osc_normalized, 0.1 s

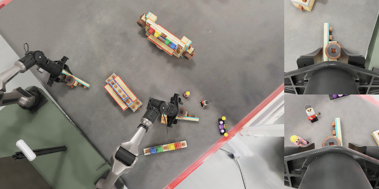R 517 -268 89, 39 -45 -81, -79 -61 -5, 76. L 219 244 87, 16 -47 -87, -95 -31 0, 45. Camera 304 -226 1498, 10 10 -99, 74 -68 0

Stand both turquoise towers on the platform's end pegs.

[0.007, 0.005, -0.019, -0.009, 0.014, 0.014, -0.79, 0.000, 0.000, 0.000, 0.000, 0.000, 0.000, -0.06]
